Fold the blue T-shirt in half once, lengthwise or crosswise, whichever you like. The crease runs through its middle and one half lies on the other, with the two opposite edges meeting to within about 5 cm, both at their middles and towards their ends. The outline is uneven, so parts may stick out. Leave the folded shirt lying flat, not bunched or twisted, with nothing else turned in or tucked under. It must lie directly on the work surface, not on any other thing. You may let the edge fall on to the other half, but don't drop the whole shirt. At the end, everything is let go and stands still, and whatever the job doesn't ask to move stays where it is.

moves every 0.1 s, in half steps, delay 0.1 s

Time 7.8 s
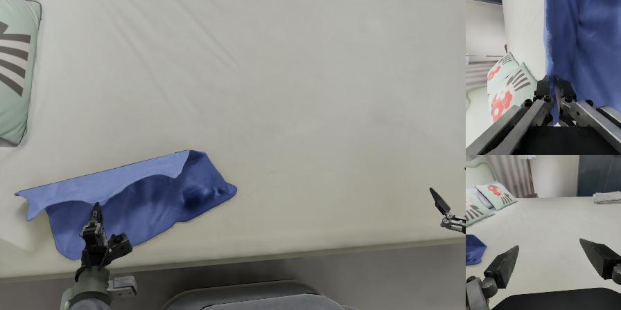C575 R611768308453525584587501549089e590745173 L421804295489545588508589455009e401721159

L508582432509496502491
L504580443
L502558467
L501544481
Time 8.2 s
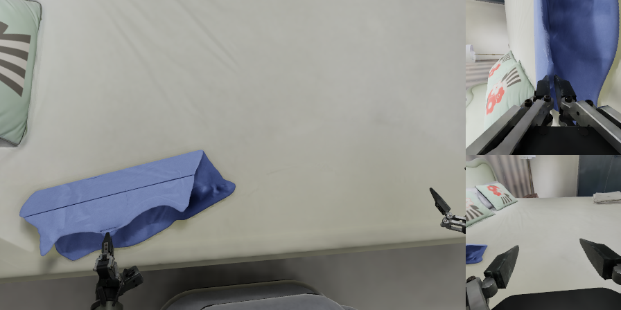C575 R611768308453525584587501549089e590745173 L423821282487543589508590458009e412725153

L499524496
L500516498
L499502504
L498496507
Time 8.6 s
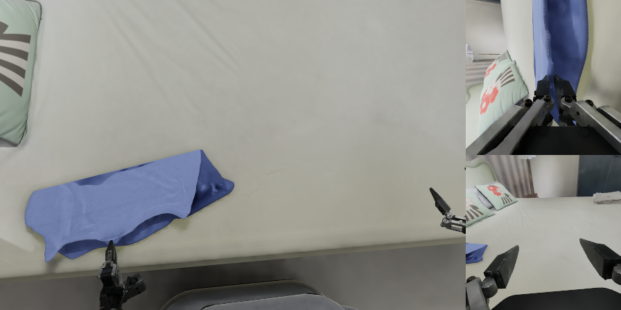C575 R611768308453525584587501549089e590745173 L423826279487543589508590458009e414727153

L499490511
L499490511
L499490511
L499490511
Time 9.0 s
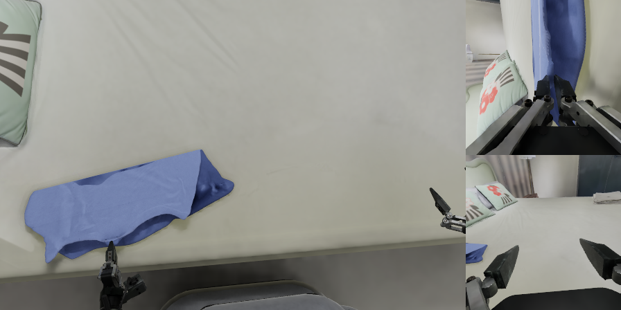C575 R611768308453525584587501549089e590745173 L423826280487543589508590458009e414728153

L498492509
L500494506
L499496504
L500496502
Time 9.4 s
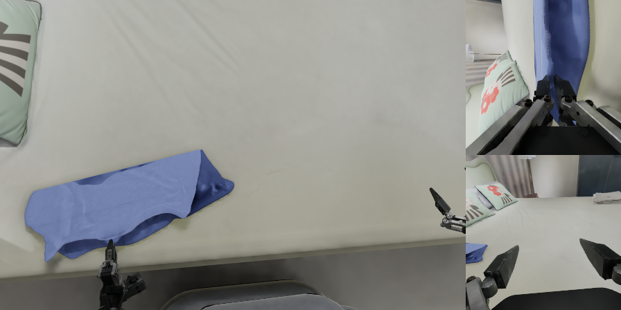C575 R611768308453525584587501549089e590745173 L423825280487542590508591459009e414728153

hold
hold
hold
hold
L500500498500500500532
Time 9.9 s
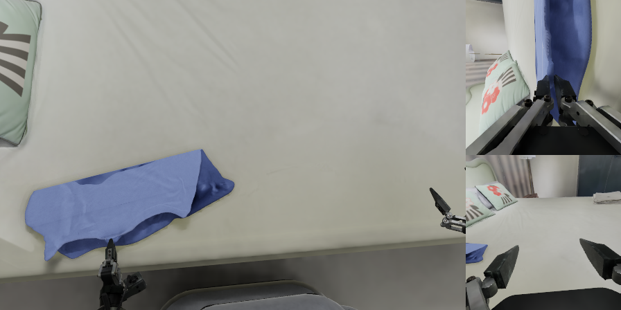C575 R611768308453525584587501549089e590745173 L423825281487542590508591459009e414728153

L499500496500500500532
L501496487500500500526
L503492479500502500509
L506472466489502497540
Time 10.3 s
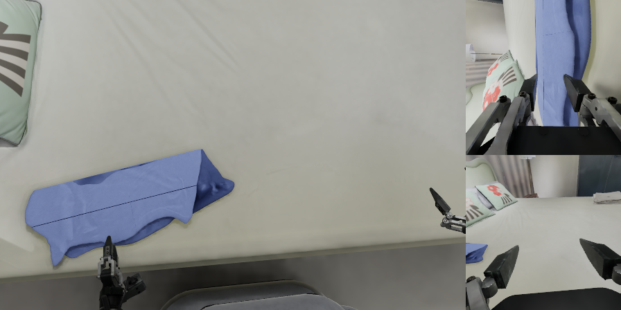C575 R611768308453525584587501549089e590745173 L423824279487541590508591459039e412724152

L506452457478500495540
L508418475472500495539
L508402492467502492520
L510394514471502491509
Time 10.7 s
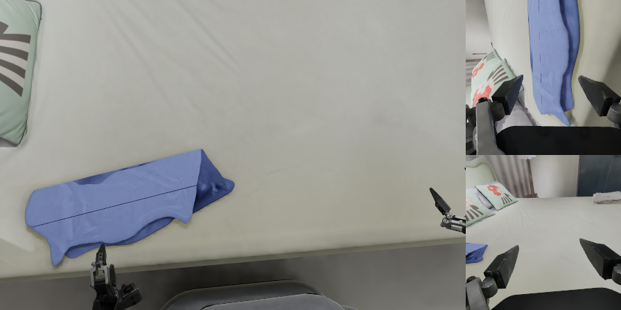C575 R611768308453525584587501549089e590745173 L423812272488561579511580440085e405710150

L510402522471502493500e468444506
L509440518484502496500e497476497
L503470514
L501502496
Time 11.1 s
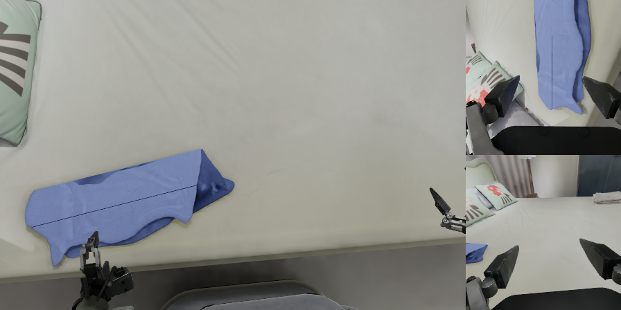C575 R611768308453525584587501549089e590745173 L424799275491570571513571431087e399701151

L501502498
hold
hold
hold
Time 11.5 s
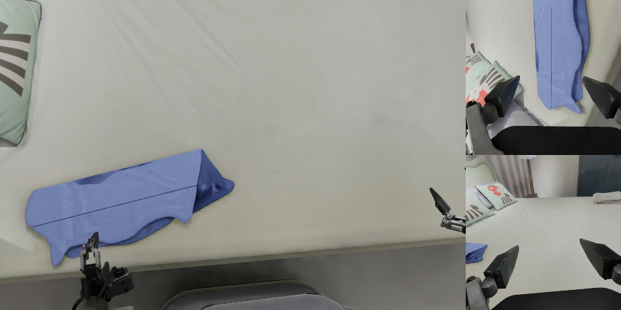C575 R611768308453525584587501549089e590745173 L424799274491570571513571431087e399701151

hold
hold
hold
hold
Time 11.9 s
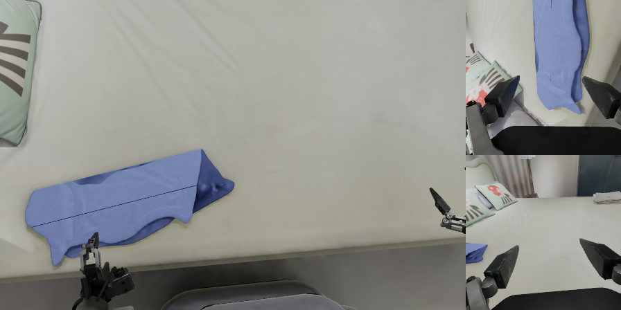C575 R611768308453525584587501549089e590745173 L424799274491570570513571431087e399701151

hold
hold
hold
hold
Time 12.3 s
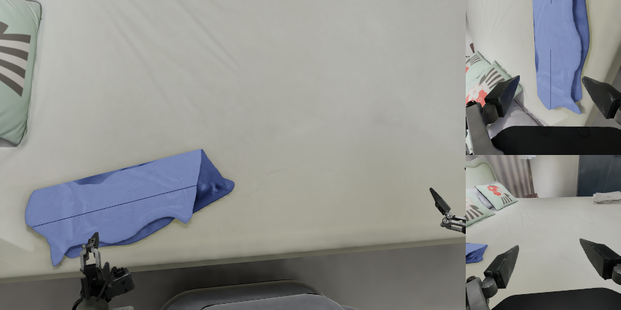C575 R611768308453525584587501549089e590745173 L424799274491570570513571431087e399701151

hold
hold
hold
hold
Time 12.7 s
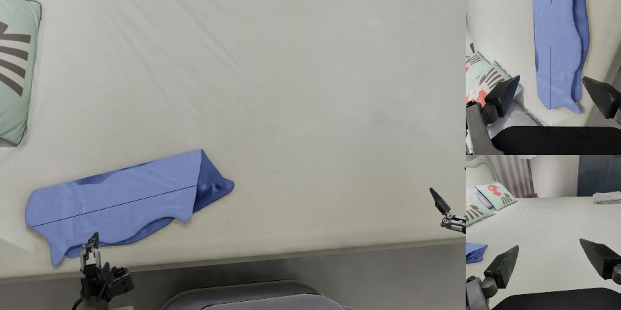C575 R611768308453525584587501549089e590745173 L424799274491570570513571431087e399701151

done
